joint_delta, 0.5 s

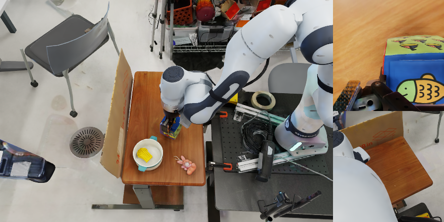R joints 3 18 -1 -131 -1 149 28, 530 15 78, 0 -1 -100, 42 91 -1, 72. Camera 501 565 1081, 5 -52 -85, -100 -9 -1

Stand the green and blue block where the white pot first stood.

R500536500511500526500516
